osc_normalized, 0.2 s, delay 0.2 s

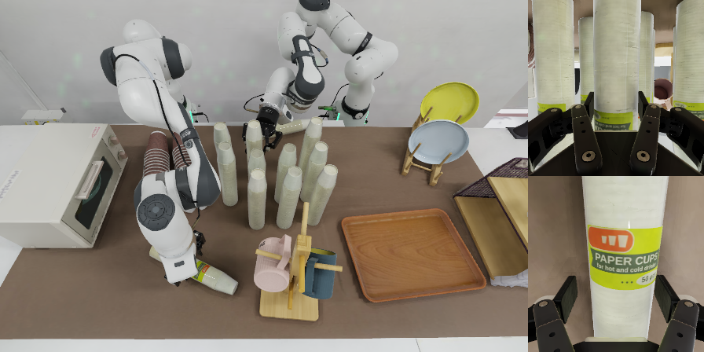R 728 -233 16, -2 0 -100, 90 -43 -2, 76. L 396 -47 139, 90 -33 -27, 34 94 0, 53. Camera 976 -44 797, -59 3 -81, 2 100 2

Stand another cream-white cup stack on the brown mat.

[-0.001, 0.001, 0.008, 0.000, 0.000, 0.000, 0.55, -0.085, 0.035, 0.075, -0.011, 0.003, 0.005, -0.74]
